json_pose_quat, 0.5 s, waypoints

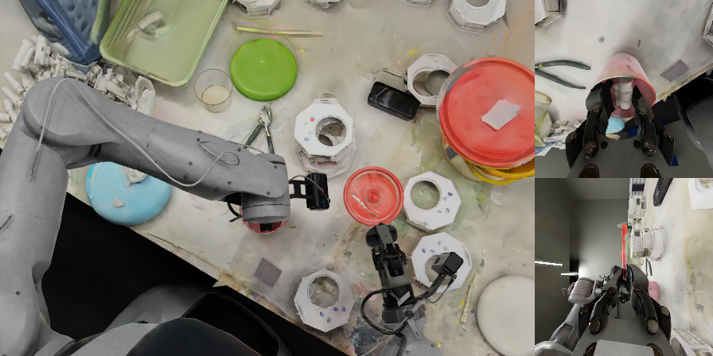R 444 -96 134, 67 74 0, 0 0 -100, 5. L 348 107 77, 0 0 -100, -76 -65 0, 30. Camera 236 20 1167, 15 11 -98, 59 -81 0
{"right": {"position": [0.444, -0.096, 0.134], "rotation": [0.660, -0.660, 0.254, -0.254], "gripper": 0.005}, "left": {"position": [0.348, 0.107, 0.077], "rotation": [0.001, 0.909, -0.417, 0.002], "gripper": 0.030}}

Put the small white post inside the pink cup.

{"right": {"gripper": 0.000}, "left": {"position": [0.345, 0.106, 0.051], "rotation": [0.001, 0.908, -0.419, -0.001], "gripper": 0.000}}
